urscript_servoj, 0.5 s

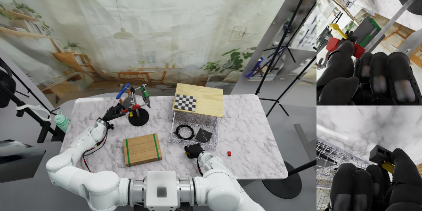R joints -121 -48 80 -114 -66 -8 10, 303 -184 56, -8 57 -82, -100 -9 4, 18, tips 5 -128 191, 19 -146 185, 11 -119 114, 15 -111 103, 21 -115 96. L joints 41 -27 -8 -77 -20 -35 23, 537 239 259, 12 -97 -19, 99 12 4, 15, tips -22 143 198, -16 154 196, -11 118 119, -7 115 105, 2 117 92. Camera -119 -7 1290, 56 2 -83, -1 -100 -3
servoj([-2.1084, -0.8405, 1.3932, -1.9810, -1.1480, -0.1383, 0.1723]) # right
rq_move(204) # right
set_thumb([0.005, -0.128, 0.191]) # right
set_index([0.019, -0.146, 0.185]) # right
set_middle([0.011, -0.119, 0.114]) # right
set_ring([0.015, -0.111, 0.103]) # right
set_little([0.021, -0.115, 0.096]) # right
servoj([0.7153, -0.4630, -0.1368, -1.3365, -0.3530, -0.6057, 0.4049]) # left
rq_move(214) # left
set_thumb([-0.022, 0.143, 0.198]) # left
set_index([-0.016, 0.154, 0.196]) # left
set_middle([-0.011, 0.118, 0.119]) # left
set_ring([-0.007, 0.115, 0.105]) # left
set_little([0.002, 0.117, 0.092]) # left

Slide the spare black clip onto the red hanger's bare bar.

servoj([-2.1515, -0.8264, 1.5833, -1.9877, -0.6703, -0.2794, 0.2585]) # right
rq_move(252) # right
rq_move(255) # left
